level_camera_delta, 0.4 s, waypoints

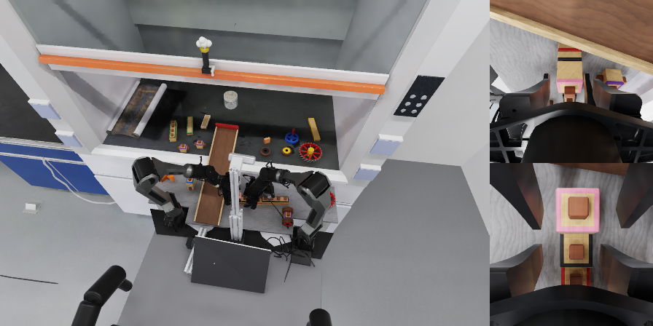R 14 1133 593, -42 91 -5, -1 5 100, 58. L -26 1099 601, 59 81 -2, -2 4 100, 57. Camera 1108, 1 82 58, 100 -1 0

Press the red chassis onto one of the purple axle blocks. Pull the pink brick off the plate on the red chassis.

R495513503500501500499 L504513496499501502499
